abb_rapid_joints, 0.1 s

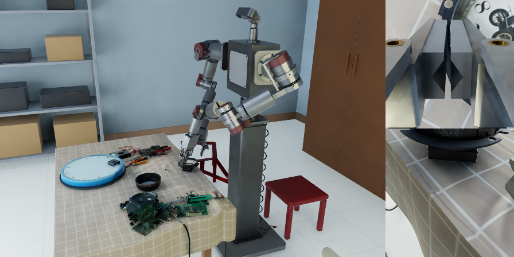R joints 87 -69 -128 -72 -16 -15 32, 233 -124 51, 53 75 -39, 81 -58 0, 74. L joints 30 98 9 -62 -51 54 -38, 340 -13 61, 18 -28 -94, -87 -49 -2, 2. Camera 895 1676 916, -32 -88 -34, -94 34 0
T_ROB_R: MoveAbsJ [86.8,-69.3,-127.6,-71.9,-16.1,-15.3,31.9], vmax, fine, tool0;
T_ROB_R: g_MoveTo 74.5;
T_ROB_L: MoveAbsJ [30.3,97.7,8.6,-62.2,-51.0,53.6,-37.8], vmax, fine, tool0;
T_ROB_L: g_MoveTo 2.4;

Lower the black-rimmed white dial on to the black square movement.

T_ROB_R: g_MoveTo 75.7;
T_ROB_L: MoveAbsJ [30.5,97.9,9.0,-61.7,-50.9,53.1,-37.9], vmax, fine, tool0;
T_ROB_L: g_MoveTo 0.0;
